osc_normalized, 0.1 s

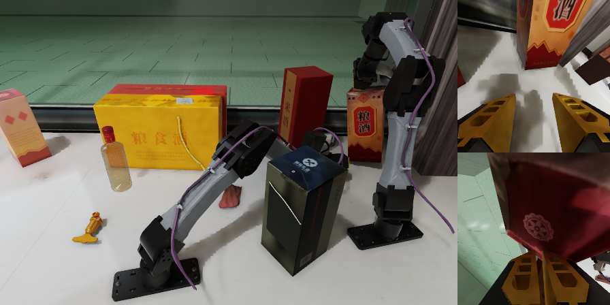R 405 -421 278, 38 -8 -92, -84 38 -38, 5. L 279 -321 56, 28 -90 -32, -78 -41 47, 51. Camera -433 238 619, 82 -19 -54, -22 -97 0

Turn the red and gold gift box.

[-0.012, -0.012, 0.020, -0.003, -0.048, -0.021, 0.90, 0.000, 0.000, 0.000, 0.000, 0.000, 0.000, -0.08]
